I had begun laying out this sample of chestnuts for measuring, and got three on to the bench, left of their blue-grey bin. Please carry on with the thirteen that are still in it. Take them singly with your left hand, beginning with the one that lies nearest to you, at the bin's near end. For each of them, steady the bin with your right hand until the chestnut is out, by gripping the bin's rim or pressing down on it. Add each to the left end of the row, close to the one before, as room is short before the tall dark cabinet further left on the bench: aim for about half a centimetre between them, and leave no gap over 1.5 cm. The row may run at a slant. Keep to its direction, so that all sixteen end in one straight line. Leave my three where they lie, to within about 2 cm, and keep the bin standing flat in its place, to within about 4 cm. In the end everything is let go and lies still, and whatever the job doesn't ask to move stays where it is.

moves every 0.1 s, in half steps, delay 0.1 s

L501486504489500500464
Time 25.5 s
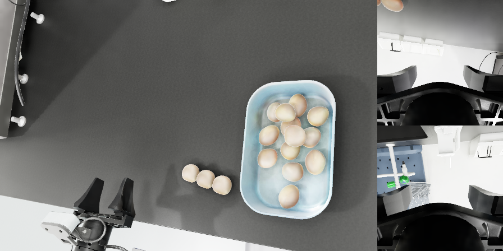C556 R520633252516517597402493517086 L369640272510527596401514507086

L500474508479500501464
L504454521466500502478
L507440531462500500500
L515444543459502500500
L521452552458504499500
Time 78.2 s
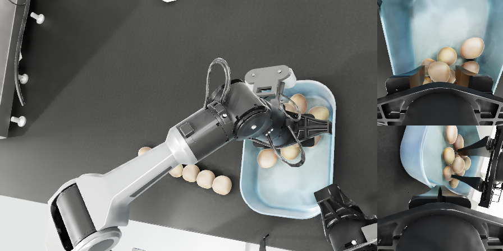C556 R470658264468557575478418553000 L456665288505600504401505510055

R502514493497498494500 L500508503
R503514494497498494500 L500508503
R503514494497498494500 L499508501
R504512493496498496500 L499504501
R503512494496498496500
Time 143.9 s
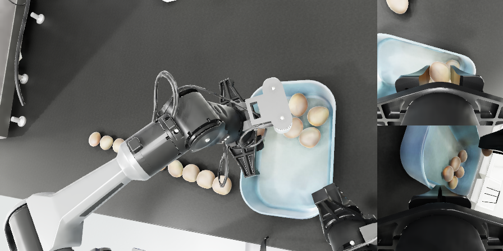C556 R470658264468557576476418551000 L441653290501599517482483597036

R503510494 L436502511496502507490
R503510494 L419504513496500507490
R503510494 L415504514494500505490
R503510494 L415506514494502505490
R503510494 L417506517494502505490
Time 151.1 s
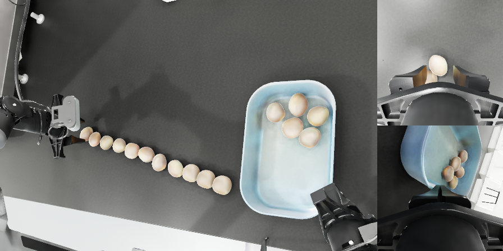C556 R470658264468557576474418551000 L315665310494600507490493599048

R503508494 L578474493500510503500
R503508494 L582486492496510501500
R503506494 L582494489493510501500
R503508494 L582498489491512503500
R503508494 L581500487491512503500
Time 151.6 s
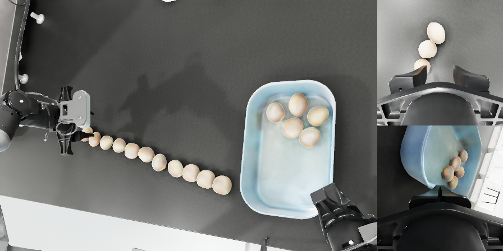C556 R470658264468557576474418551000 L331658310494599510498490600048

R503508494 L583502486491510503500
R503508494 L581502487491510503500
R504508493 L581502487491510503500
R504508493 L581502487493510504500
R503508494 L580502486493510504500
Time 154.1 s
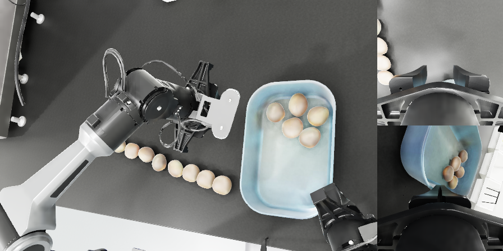C556 R470658264468557576474418551000 L421652302498599517542486590048

R503508494 L578502504508510503500
R503506494 L572502504507510502500
R504508493 L551502505507508502500
R503508494 L541502506507506502500
R503508494 L535500508507504502500
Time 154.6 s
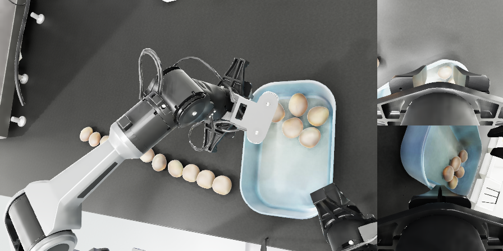C556 R470658264468557576474418551000 L436653301500598520548482586048

R504508493 L534500510507504502500
R504508493 L528500509507504502500
R503508494 L521500508506502503500
R503508494 L517498509506502503500
R503506494 L517496509506502503500
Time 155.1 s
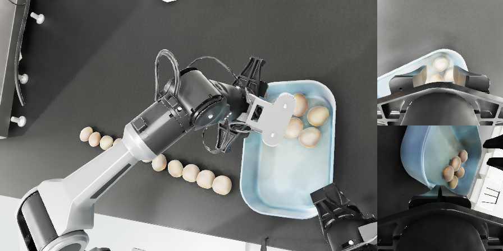C556 R470658264468557576474418551000 L443653301502598521551481584048

R503506494 L515496510507502502500
R503508494 L515498510507502502500
R504508493 L512498510507500502500
R503506494 L508496512507500502500
R503508494 L504496513507500502500
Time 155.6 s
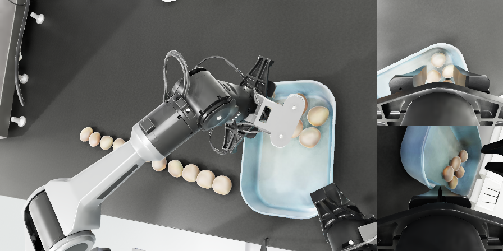C556 R470658264468557576474418551000 L446653300502597522552480583048

R503508494 L501496513506500503500
R504508493 L501496513
R504508493 L501496513
R503508494 L500496508
R503508494 L498498504
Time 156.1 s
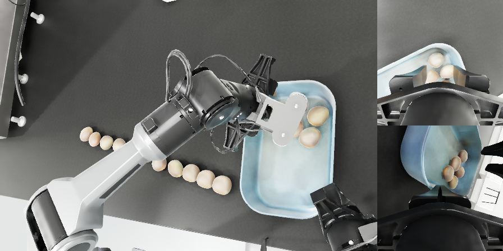C556 R470658264468557576474418551000 L446653302502597524552479582048

R504508493
R504508493
R503508494
R503508494 L500520500497500503500
R504508493 L500538500494498505500
R504508493 L500564500490498510500
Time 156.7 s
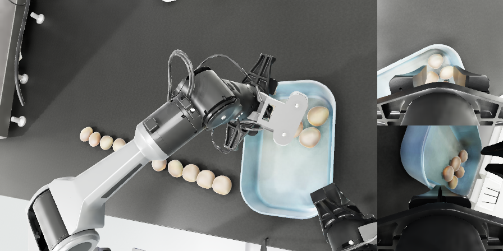C556 R470658264468557576474418551000 L446654302500597524553480583048

R503508494 L500580500488498511500
R503508494 L500568500490498510500
R503506494 L501552501493498507500
R504508493 L503538503494498503500
R503508494 L504524502
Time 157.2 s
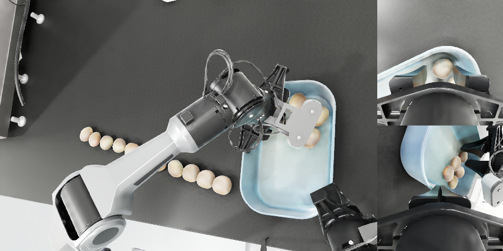C556 R470658264468557576474418551000 L445668301491598517553490584048

R503508494 L503518500497498500500
R504508493 L503510503
R504508493 L503506503
R503508494 L503502500499500499469
R503508494 L500502500499500499469
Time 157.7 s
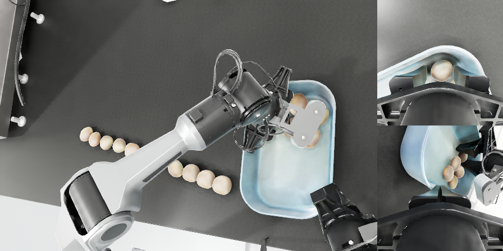C556 R470658264468557576474418551000 L446671302490598516553492584043

R503506494 L500502500499500499481
R503506494 L500502500499500499481
R503506494 L500502500499500499481
R503506494 L500482500502500496490
R503506494 L500462500504500493490
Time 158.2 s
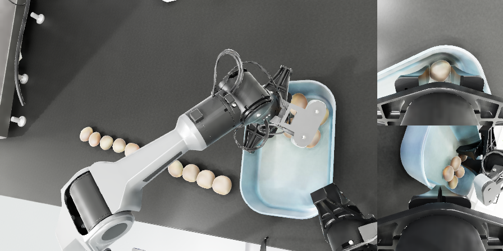C556 R470658264468557575475418552000 L446671302490598516553491584037

R503506494 L500422500510502488490
R503506494 L500386500515502481490
R503506494 L500396500515502484490
R503506494 L499422499512502486490
R503506494 L494460497506502495490
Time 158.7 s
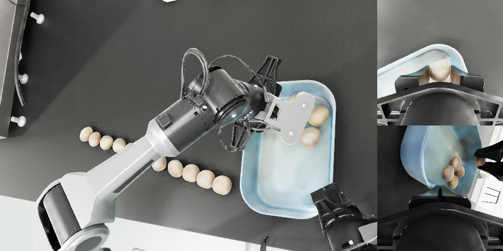C556 R470658264468557575475418552000 L447656302499597523552480583037

R503506494 L494482497
R503506494 L496490498
R503506494 L496492498
R503506494 L496492498
R503506494 L497490500
R503506494 L500490500
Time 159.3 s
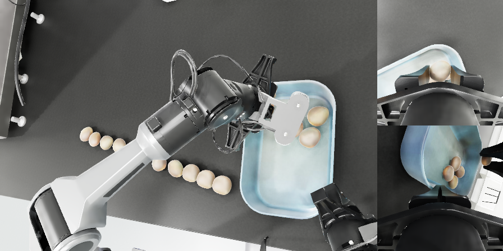C556 R470658264468557575475418552000 L446654302501597524552479583037

R503506494 L500494500
R503506494
R503506494
R503506494
R503506494
R503506494 L477502502499496501490
R503506494 L457502504497494503490
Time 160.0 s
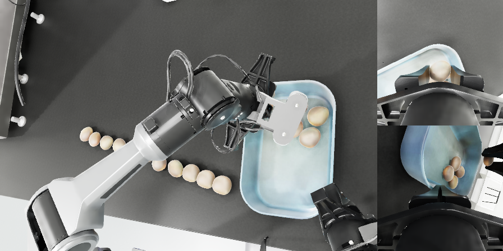C556 R470658264468557575475418552000 L446653302501597525552479583037

R503506494 L435502506496490504490
R503506494 L420502511494486505490
R503506494 L416502513493486504490
R503506494 L416506513494486503490
R503506494 L413508510493486504490
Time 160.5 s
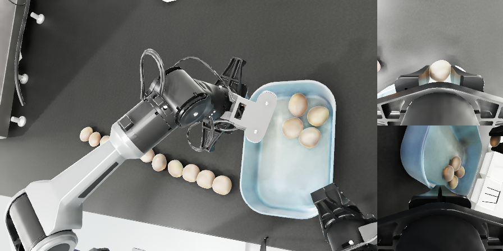C556 R470658264468557575475418552000 L432652303496598521547483587037

R503506494 L418510508493486504490
R503506494 L418512508491486503490
R503506494 L415512508493486501490
R503506494 L416514507493488501490
R503506494 L416516507491488503490
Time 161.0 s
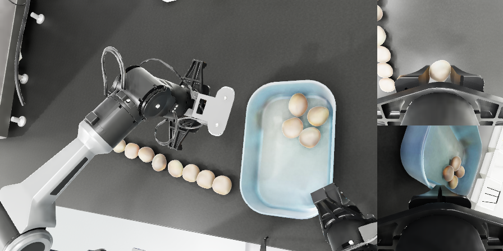C556 R470658264468557575475418552000 L413652304491598517539488591037

R503506494 L418516506491486503490
R503506494 L419518507491486503490
R503506494 L418518506492486500490
R503506494 L418518506492486500490
R503506494 L418518506492486500490
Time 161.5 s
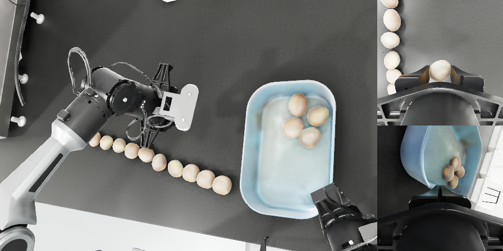C556 R470658264468557575475418552000 L396653306488598513530491595037

R503506494 L416518504492486500490
R503506494 L416520504492486500490
R503506494 L418520503492488500490
R503506494 L419520504492488500490
R503506494 L416520504493488498490
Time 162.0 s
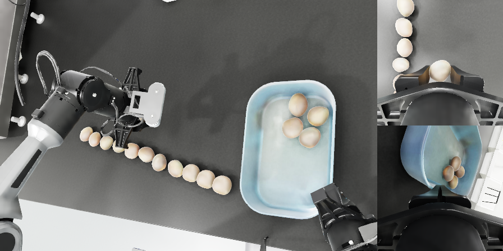C556 R470658264468557575475418552000 L378653308487599510522493597037

R503506494 L419520504493486498490
R503506494 L418520503493486498490
R503506494 L418520503493486498490
R503506494 L419522504494488497490
R503506494 L418522506494488497490
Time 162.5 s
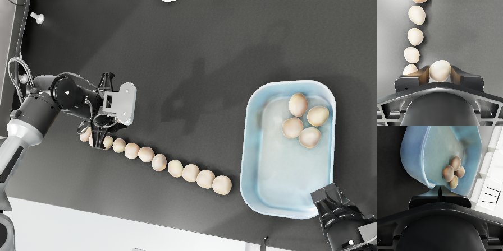C556 R470658264468557575475418552000 L360654309486599507512494599037

R503506494 L419522507494488497490
R503506494 L420522509494486497490
R503506494 L420524511497486497490
R503506494 L419524513497486497490
R503506494 L419524513497488497490
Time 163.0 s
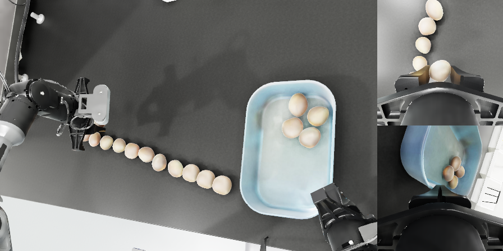C556 R470658264468557575475418552000 L342654310485599506504494600037

R503506494 L417524514499488496490
R503506494 L416522513500488497490
R503506494 L417522514500488497490
R503506494 L417522514501486499490
R503506494 L417522514503486497490
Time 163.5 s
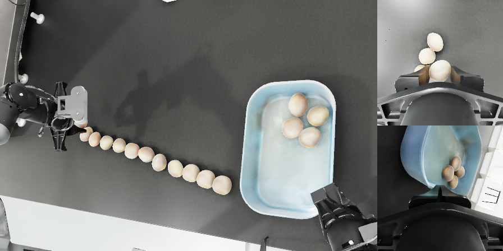C556 R470658264468557575475418552000 L324655311484599506495493600037

R503506494 L417522514503488497490
R503506494 L420528514503488497490
R503506494 L429534515502490496490
R503506494 L449534512502492496490
R503506494 L467540509497494494490
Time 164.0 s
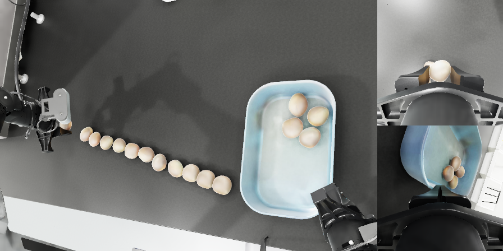C556 R470658264468557575475418552000 L308658312483598507487491599037

R503506494 L481544509496494493490
R503506494 L487546509496496493490
R503506494 L488542508496496493490
R503506494 L491534508497496494490
R503506494 L496530507497496494490
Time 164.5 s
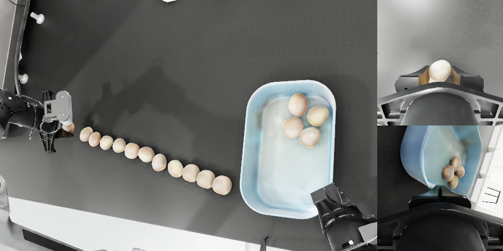C556 R470658264468557575475418552000 L304665313485599503485494599037

R503506494 L500528506497498494490
R503506494 L501530504497498494490
R503506494 L501530504497498494490
R503506494 L503528506497496494490
R503506494 L503520506499496496490
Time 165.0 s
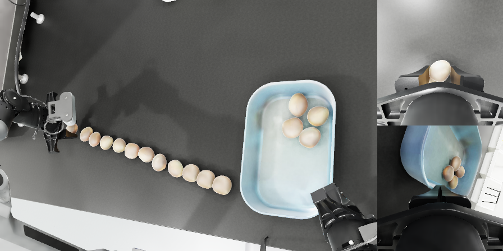C556 R470658264468557575475418552000 L304668313487599501485497599037

R503506494 L501514504
R503506494 L501512504
R503506494 L500512503
R503506494 L500512503
R503506494 L500510503
R503506494 L501506504
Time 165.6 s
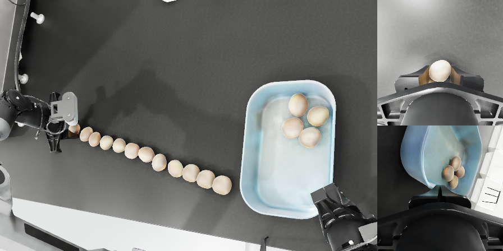C556 R470658264468557575475418552000 L304670313487599500485498599037

R503506494
R503506494
R503506494
R503506494
R503506494 L499502499
R503506494 L497502500
R503506494 L499504501
R503506494 L500506500
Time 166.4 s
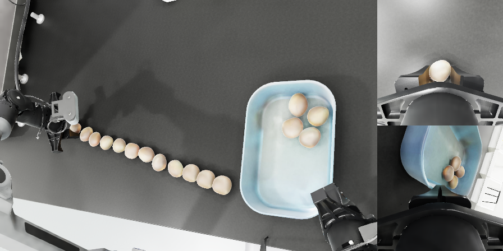C556 R470658264468557575475418552000 L304671313488599501483497599037

R503506494 L500504500500502500514
R503506494 L500504500500502500507
R503506494
R503506494
R503506494
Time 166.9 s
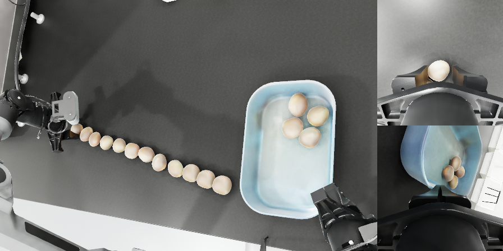C556 R470658264468557575475418552000 L304671314488599501483497599044

R503506494
R503506494
R503506494 L503482497504500502500
R503506494 L503460497507500504500
R503506494 L521442496510494505500
R503506494 L535426497513490505500
R503506494 L561442495511484500500
R503506494 L584460496507480496500
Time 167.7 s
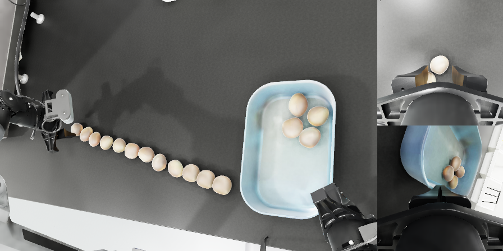C556 R470658264468557575475418552000 L306664313485599506480491598044

R503506494 L592476493503478492500
R503506494 L597486492502478490500
R503506494 L597490489500478492500
R503506494 L594492489500478492500
R503506494 L594494489499476490500
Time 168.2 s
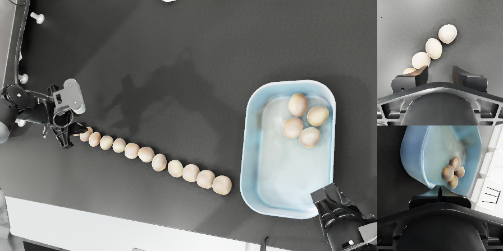C556 R470658264468557575475418552000 L323659313488599508467488593044

R503506494 L595494488499476490500
R503506494 L595494488497476491500
R503506494 L595496488499476493500
R503506494 L595496488499476493500
R503506494 L594496486497476491500
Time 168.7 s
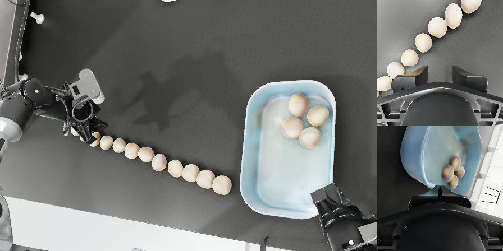C556 R470658264468557575475418552000 L341658313491599508452489587044

R503506494 L594496486497476491500
R503506494 L594498483497476491500
R503506494 L591498483497476494500
R503506494 L593498482497476494500
R503506494 L594498483497476494500
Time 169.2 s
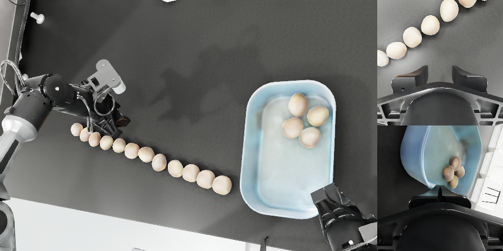C556 R470658264468557575475418552000 L359657312494599508438490578044

R503506494 L591498483497476494500
R503506494 L591498483497476494500
R503506494 L590496485499476493500
R503506494 L588496486499476493500
R503506494 L591494489499476493500
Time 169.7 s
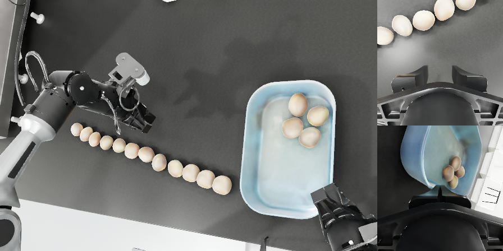C556 R470658264468557575475418552000 L377656310496600507427492567044

R503506494 L592492490499476493500
R503506494 L589496490499476493500
R503506494 L588500489497476494500
R503506494 L591502489497476494500
R503506494 L589502490497476494500
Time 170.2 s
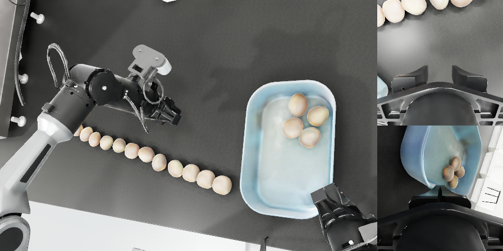C556 R470658264468557575475418552000 L395654309500600510416494555044

R503506494 L591500489499476493500
R503506494 L591500489499476493500
R503506494 L588498489499478493500
R503506494 L589498490497478491500
R503506494 L589498490497478491500
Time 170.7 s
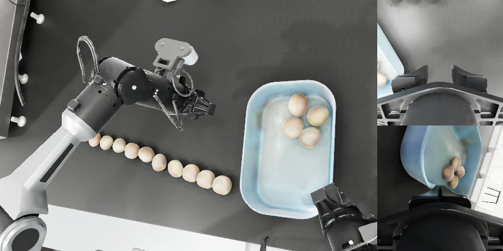C556 R470658264468557575475418552000 L414653308503599511409499541044

R503506494 L588498489499478490500
R503506494 L590498488499478490500
R503506494 L591498489499476490500
R503506494 L589496490499478490500
R503506494 L589496490498478489500
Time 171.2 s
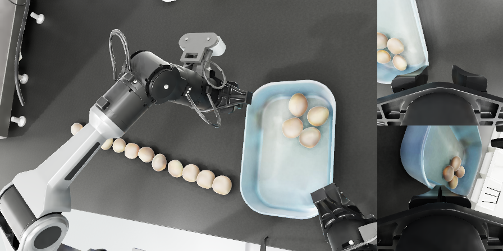C556 R470658264468557575475418552000 L432653307508599513404505526044

R503506494 L587496490499478487500
R503506494 L581496490500480489500
R503506494 L563494491500484492500
R503506494 L553492495500488492500
R503506494 L544490494500490492500
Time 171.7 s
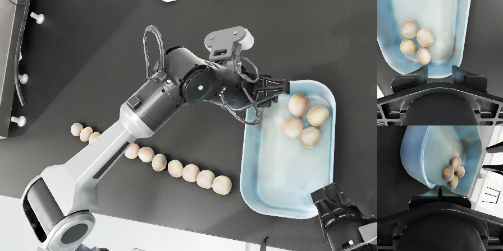C556 R470658264468557575475418552000 L447654306513598514401512513044

R503506494 L540490496500492494500
R503506494 L536490494500492494500
R503506494 L531490493502494496500
R503506494 L527488494502496496500
R503506494 L526488495502496496500
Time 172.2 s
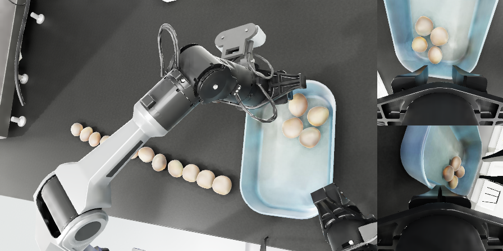C556 R470658264468557575475418552000 L453654305515598514401515506044

R503506494 L524488497502496496500
R503506494 L524486497503496494500
R503506494 L520486495
R503506494 L514486495
R503506494 L511486498
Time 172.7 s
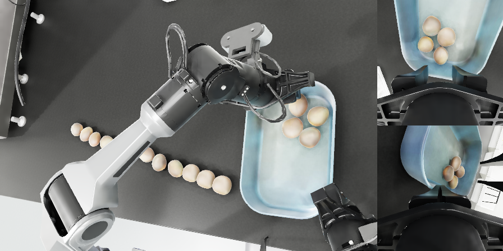C556 R470658264468557575475418552000 L456654305516598514401516504044

R503506494 L510486499
R503506494 L510486499
R503506494 L510486499
R503506494 L508488500
R503506494 L506490500
R503506494 L503492500
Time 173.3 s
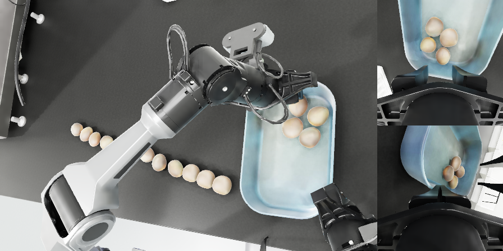C556 R470658264468557575475418552000 L458654305517597515401517504044

R503506494 L501494501
R503506494 L501494501
R503506494 L500494503
R503506494 L500494503
R503506494 L501494501
R503506494 L501496501
R503506494
R503506494
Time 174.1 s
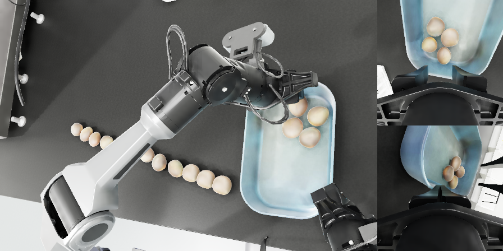C556 R470658264468557575475418552000 L458653305518597515402517504044

R503506494
R503506494 L500518500497500503500
R503506494 L500538500494500505500
R503506494 L500558500491500508500
R503506494 L499572501490500512500
R503506494 L497572500490500512500
R503506494 L497562500493500510500
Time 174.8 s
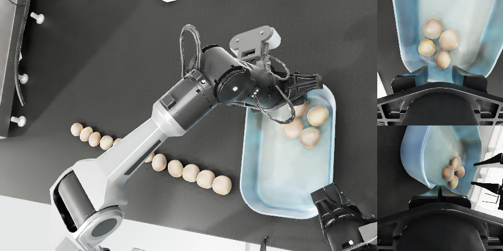C556 R470658264468557575475418552000 L458659305514598512401514503044

R503506494 L497548497493500507500
R503506494 L497540497494500505500
R503506494 L497536497494500505500
R503506494 L496534498496500507500
R503506494 L494534497496500507500
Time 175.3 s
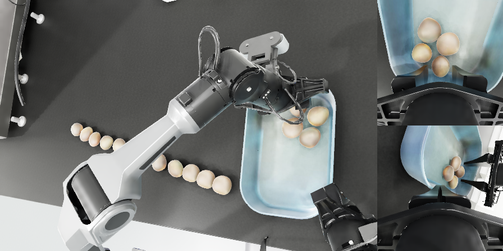C556 R470658264468557575475418552000 L458666305511599510401511503044

R503506494 L494528497494500505500
R503506494 L496526496494500505500
R503506494 L496526496494500505500
R503506494 L493524496496500507500
R503506494 L493522496496500507500
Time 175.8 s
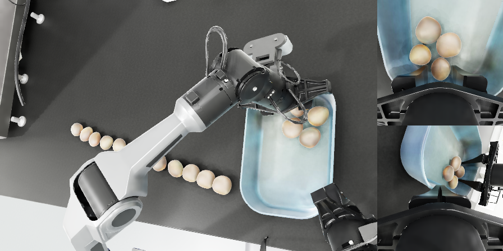C556 R470658264468557575475418552000 L458669305510599509401510503044

R503506494 L492518494496500504474
R503506494 L493516493496500504474
R503506494 L490516493496500504484
R503506494 L490516493496500504484
R503506494 L492516494496500504484
R503506494 L492514494496500504490
R503506494 L492514494
R503506494 L492512494
R503506494 L493512496
R503506494 L493512496
R503506494 L493510496
R503506494 L493510496
R503506494 L493510496
R503506494 L496488496500500500490
R503506494 L496466496503498497490
R503506494 L493426496507496490490
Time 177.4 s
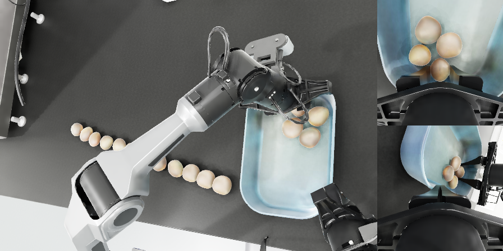C556 R470658264468557575475418552000 L458670305510599509401510503035

R503506494 L492384500515496484490
R503506494 L474378508513488482490
R503506494 L457390515512480483490
R503506494 L434428518505472490490
R503506494 L420454520502470496490
